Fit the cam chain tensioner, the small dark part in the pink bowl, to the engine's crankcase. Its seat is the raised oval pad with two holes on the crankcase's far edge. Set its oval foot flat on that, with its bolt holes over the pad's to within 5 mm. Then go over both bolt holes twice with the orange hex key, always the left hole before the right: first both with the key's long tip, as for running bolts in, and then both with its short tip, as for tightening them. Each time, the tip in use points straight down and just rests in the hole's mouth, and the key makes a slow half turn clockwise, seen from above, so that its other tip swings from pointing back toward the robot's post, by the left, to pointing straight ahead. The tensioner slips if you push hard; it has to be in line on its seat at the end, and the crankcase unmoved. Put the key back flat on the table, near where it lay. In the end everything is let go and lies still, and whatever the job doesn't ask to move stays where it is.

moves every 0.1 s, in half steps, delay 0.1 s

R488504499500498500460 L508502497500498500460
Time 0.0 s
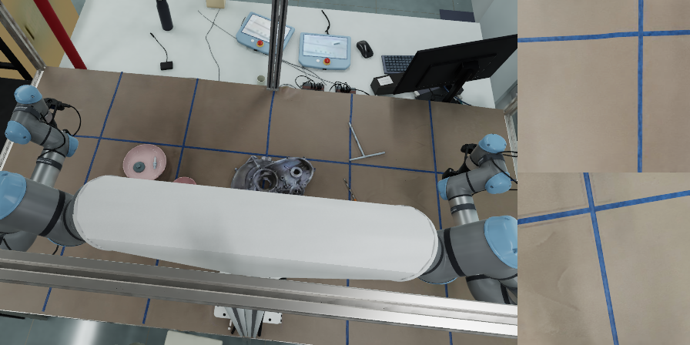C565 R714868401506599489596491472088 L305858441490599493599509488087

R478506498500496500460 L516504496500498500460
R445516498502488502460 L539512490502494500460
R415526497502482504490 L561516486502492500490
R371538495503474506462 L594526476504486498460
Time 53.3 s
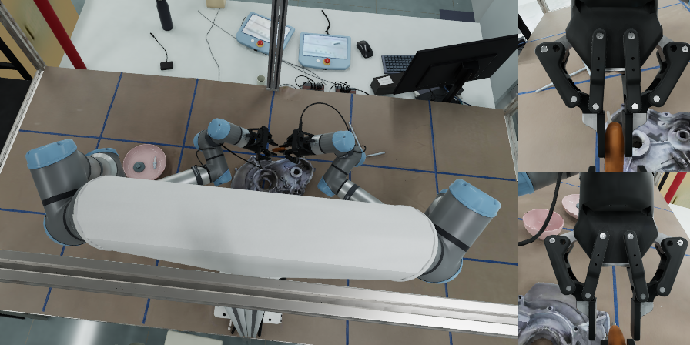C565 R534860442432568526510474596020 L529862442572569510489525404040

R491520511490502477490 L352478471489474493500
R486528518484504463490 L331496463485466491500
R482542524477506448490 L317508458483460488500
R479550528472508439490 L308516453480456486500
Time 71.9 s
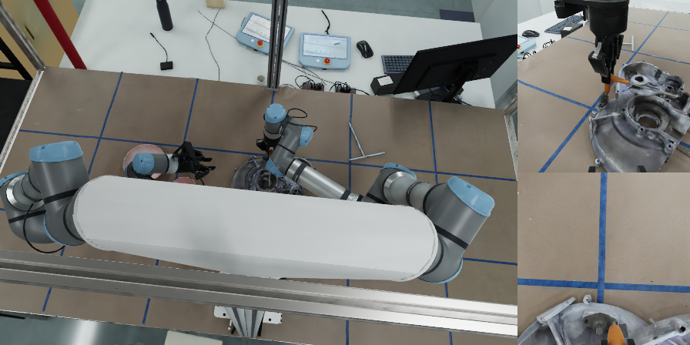C565 R526888451500600499600500494020 L465866426574561530537501407040

R500500500500528500490
R500500500500542500490
R498500500500554500490
R498500500500564500490
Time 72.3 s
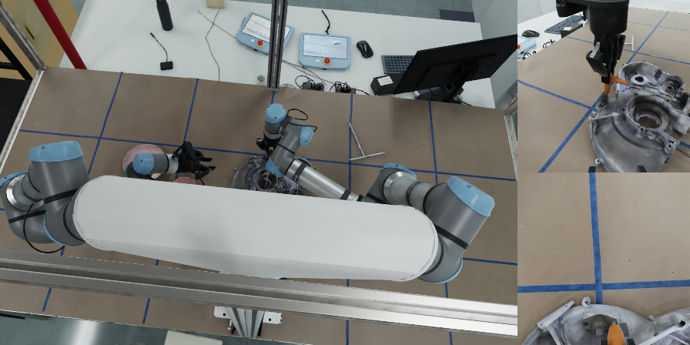C565 R526888451500600499599500486020 L465866426574561530537501407040

R498500500500572500490
R498500502500576500490
R498500502500578500490
R498500502500578500490
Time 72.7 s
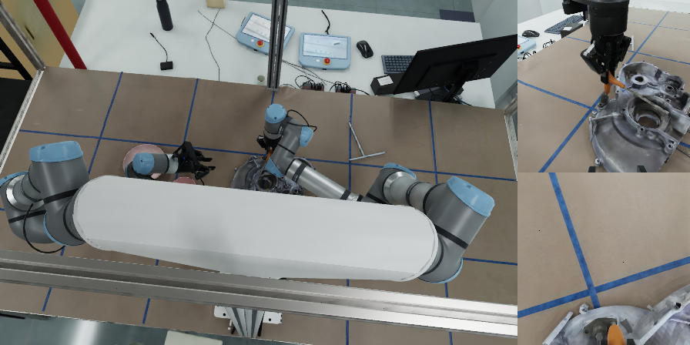C565 R526888451500600499590500456020 L465866426574561530537501407040

R498498502500578500490
R496498502500580500490
R496496502500580500490
R496496502500580500490
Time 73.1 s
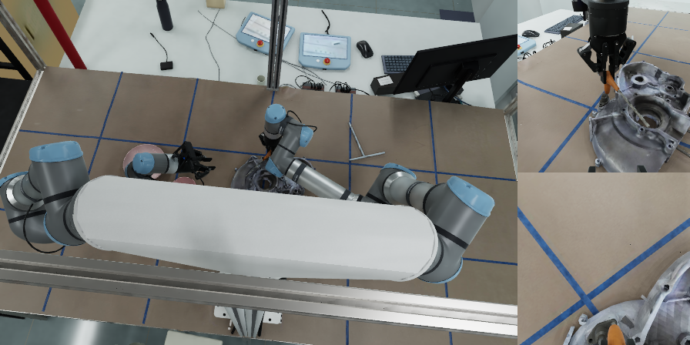C565 R526889451500600499571500429020 L465866426574561530537501407040

R496496502500580500490
R498496502500580500490
R498498502500580500490
R498498502500580500490
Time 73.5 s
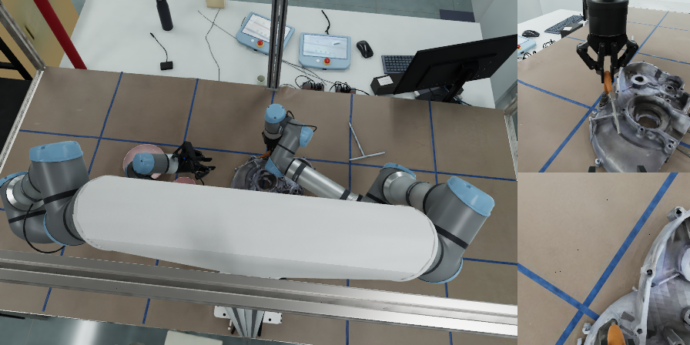C565 R526889451500600499544500410020 L465866426574561530537501407040

R498498502500580500490
R498496502500580500490
R498496502500580500490
R498496502500580500490
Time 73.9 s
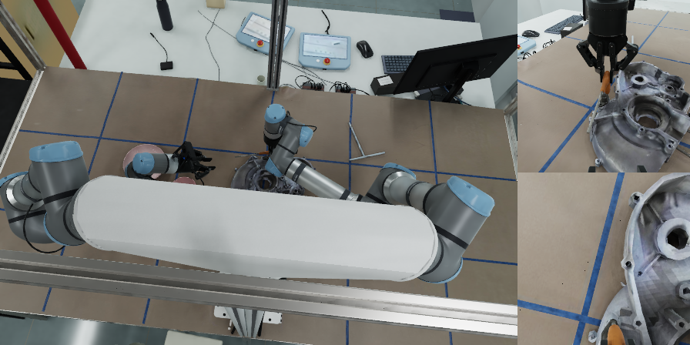C565 R526889451500600499511499401020 L465866426574561530537501407040

R498496502500580500490
R498496502500580500490
R498496504500580500490
R498496504500580500490
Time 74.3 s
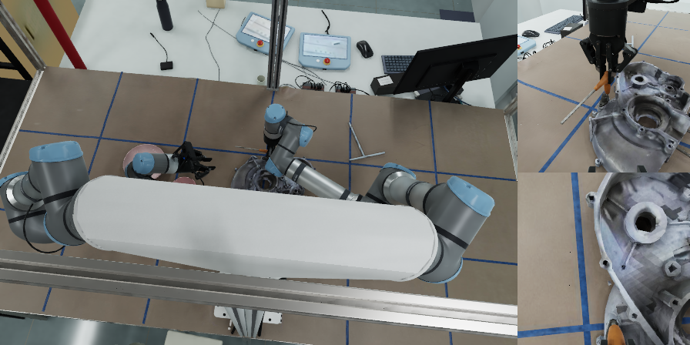C565 R526889452500600499478499402020 L465866426574561530537501407040

R498496504500580500490
R498496504500580500490
R498496504500580500490
R498494504500580500490
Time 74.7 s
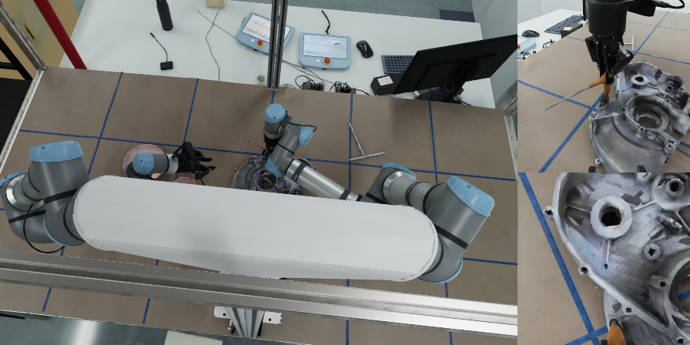C565 R526889452500600499447499415020 L465866426574561530537501407040

R500494504500580500490
R500494504500580500490
R500494504502580500490
R500494504502580500490
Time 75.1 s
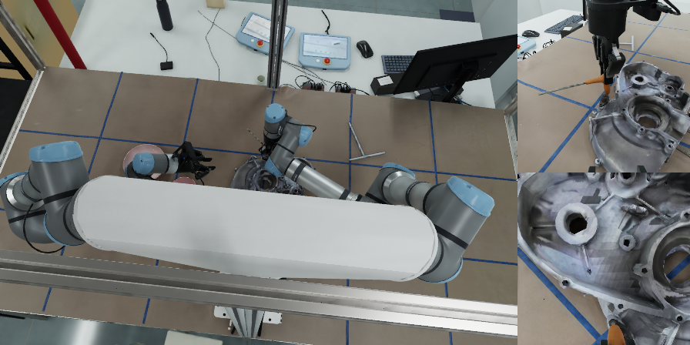C565 R526889452500600499422499437020 L465866426574561530537501407040

R500494504502580500490
R500496504500580500490
R500496502500580500490
R502496502500578500490
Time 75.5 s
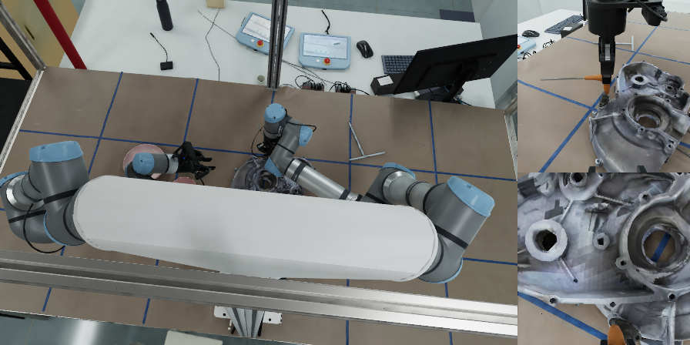C565 R526889452500600500407500462020 L465866426574561530537501407040

R502496502500578500490
R502496502500568500490
R500496502500562500490
R500496502500546500490
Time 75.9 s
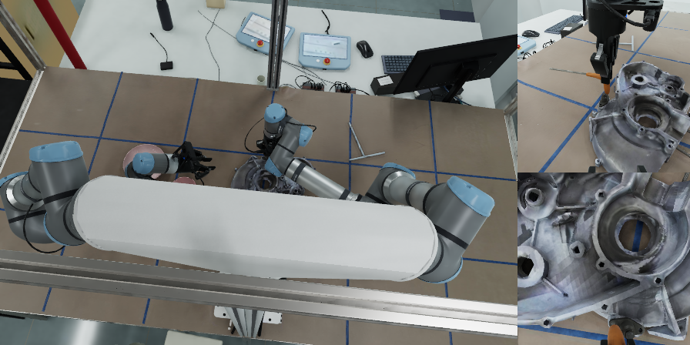C565 R526889452500600500400500497020 L465866426574561530537501407040

R500496504500536500490
R500496504500522500490
R500496504500514500490
R500496504500506500490
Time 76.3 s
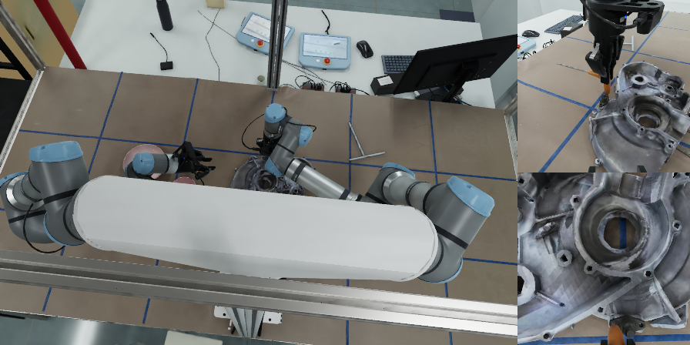C565 R526889452500600500401500513020 L465866426574561530537501407040

R500494504
R500494504
R500494504
R500496502
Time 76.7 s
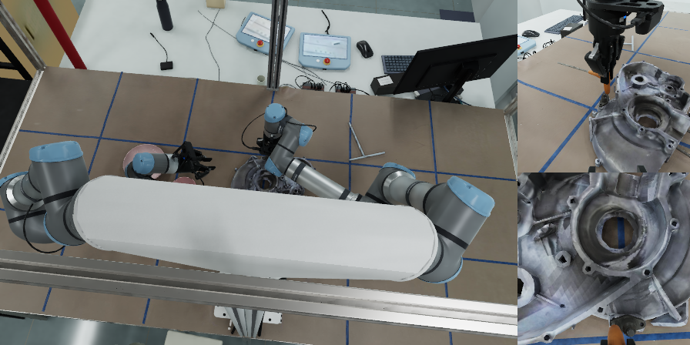C565 R526889452500600500401500516020 L465866426574561530537501407040

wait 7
R500500500
hold
R500496500
R500494500
R500484500
R500476500
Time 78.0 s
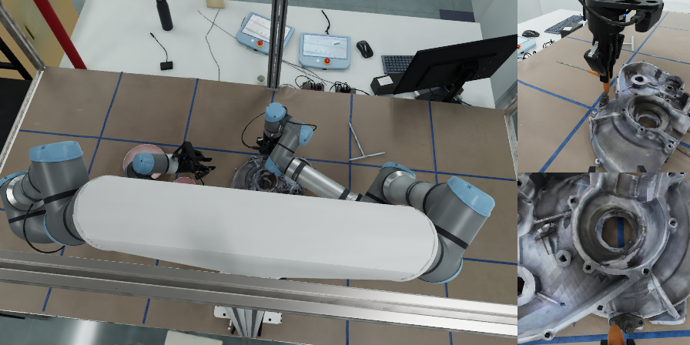C565 R526888453500600500401500515020 L465866426574561530537501407040

R504464498
R508454495
R524450481
R543452467
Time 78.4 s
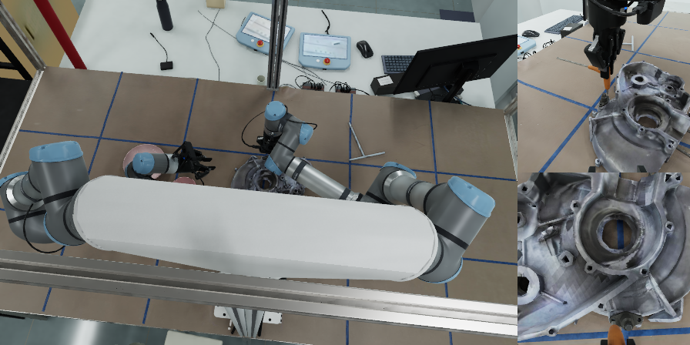C565 R526884452500600500401500515020 L465866426574561530537501407040

R575460444
R599466426500502502490
R631470404499504510490
R655474386498506518490
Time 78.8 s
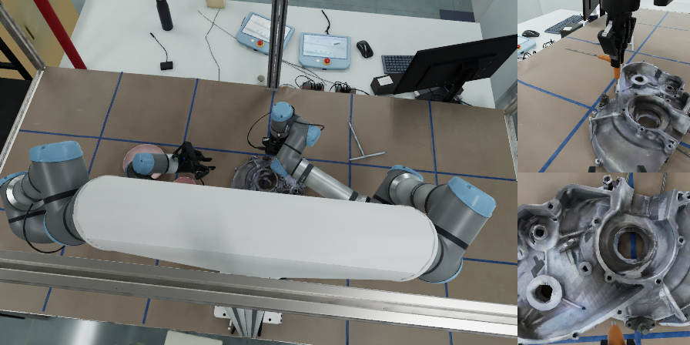C565 R533879446500600500401500515020 L465866426574561530537501407040

R678480373497510530490
R693484366496512543490
R703494363493514553490
R709500360492516561490
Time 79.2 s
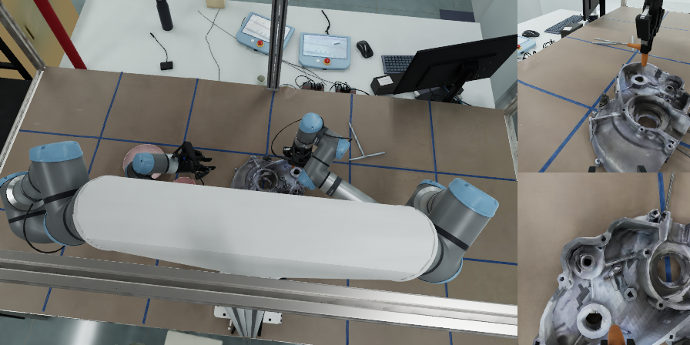C565 R554877432489599499402489519020 L465866426574561530537501407040

R711506358491516565490
R712510356489516567490
R708514356487516570490
R704518356485516570490
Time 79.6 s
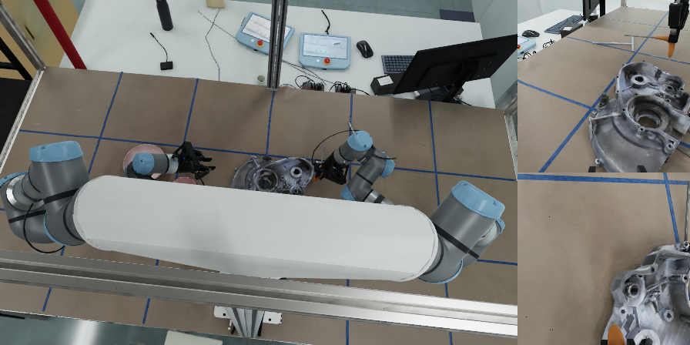C565 R575878419466594498409468525020 L465866426574561530537501407040

R688532370484514564490
R673546380484512560490
R646564399487508548490
R620580415490506537490
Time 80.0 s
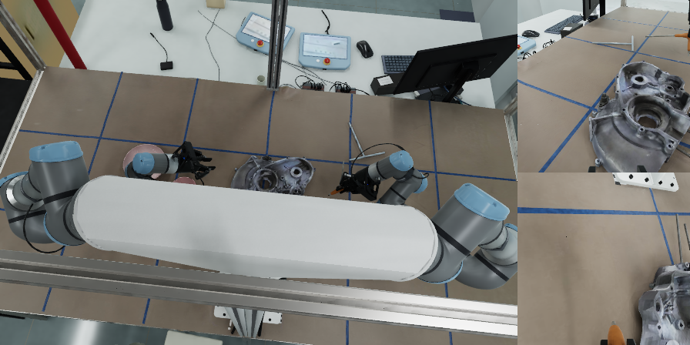C565 R598881403440580496424444533020 L465866426574561530537501407040

R586590437492504525490
R556594458495502515490
R530592475497502508490
R515588486
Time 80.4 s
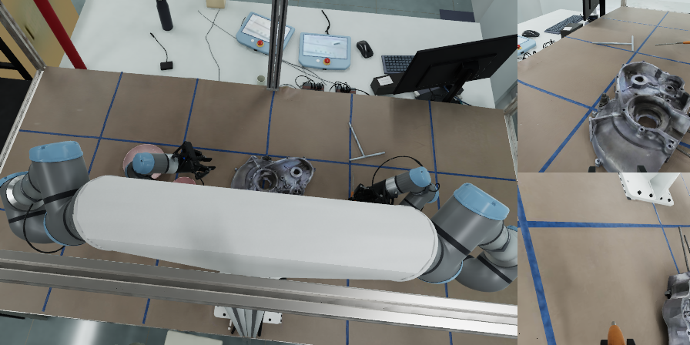C565 R610891395431572495432437537020 L465866426574561530537501407040

R505570493
R502554496
R500534498
R500520498
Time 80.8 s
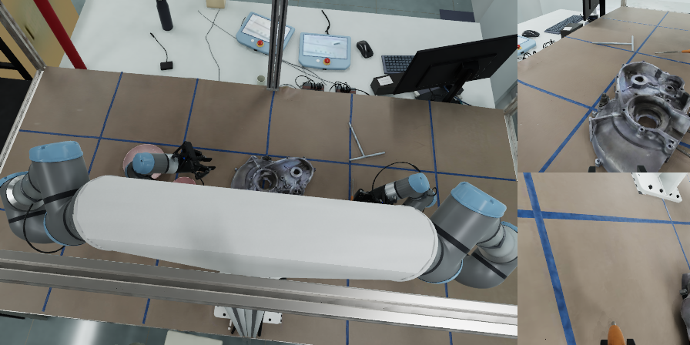C565 R611900394429571495433436538020 L465866426574561530537501407040

R500510498
R500506498
hold
hold
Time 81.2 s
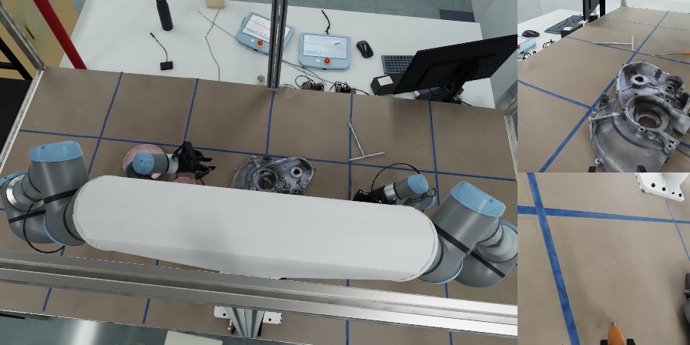C565 R611902394429571495433436537020 L465866426574561530537501407040

hold
hold
R502500500500500500522
R504504500500500500522
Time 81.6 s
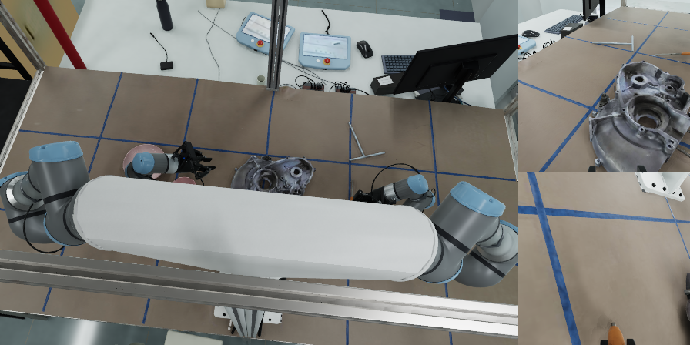C565 R611902394429571495433436538020 L465866426574561530537501407040

R508508497500500500522
R512512495500500500522
R519514492500500500516
R523514494
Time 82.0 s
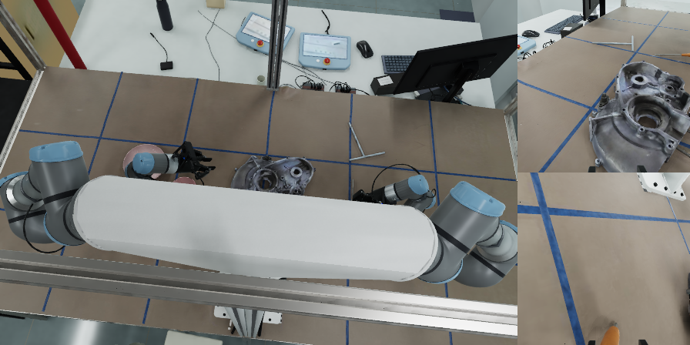C565 R612903393430571495433436538041 L465866426574561530537501407040

R534512495
R542508498
R548504501
R553500505
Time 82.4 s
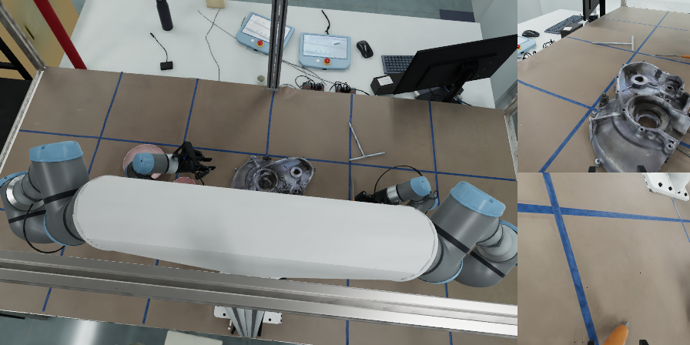C565 R614905393430571495433436538042 L465866426574561530537501407040

R549484505
R543468506
R533434505 L500500500500500500540
R528404501 L500500500500500500540
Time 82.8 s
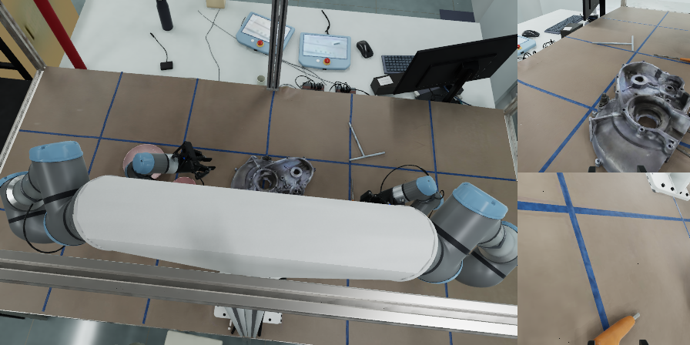C565 R621904393430571495433436538042 L465866426574561530537501407040

R522380502500498500540 L500500500500500500540
R518366502500498500540 L500500500500500500540
R514378501500500500540 L500500500500500500539
R512394501500500500540 L500500500500500500524
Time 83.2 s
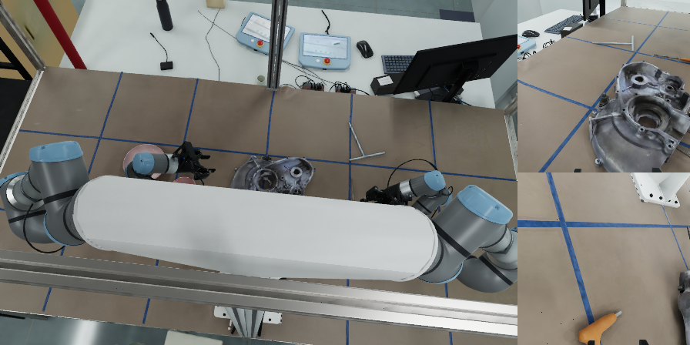C565 R624891393430571494433436538048 L465866426574561530537501407071

R508426499502500500533 L500500500500500500509
R506452499502500502518 L500500500500500500508
R504474500502500502506
R502486502500500500506
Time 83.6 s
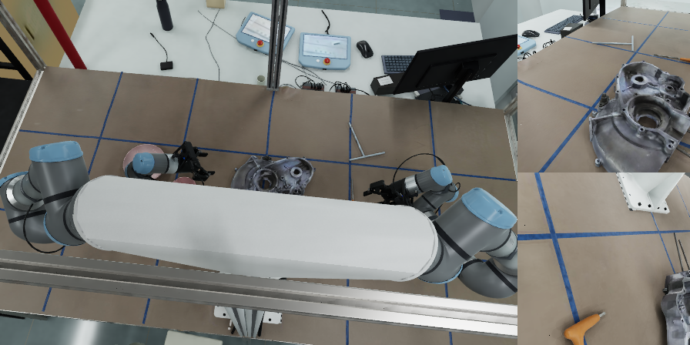C565 R625881393430571494433436538084 L465866426574561530537501407088

R502492502
R502494502
R502496500
R500498500
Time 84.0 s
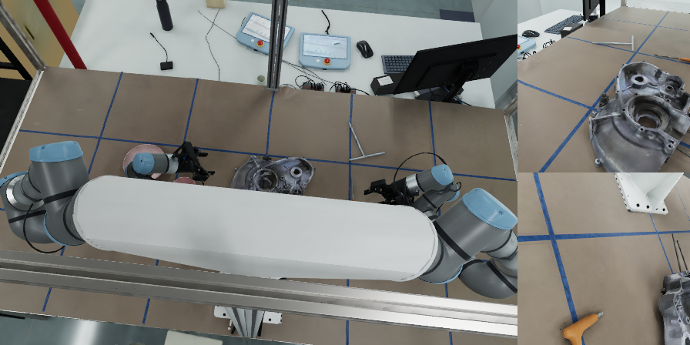C565 R625880393430571494433436538088 L465866426574561530537501407088

hold
hold
hold
hold
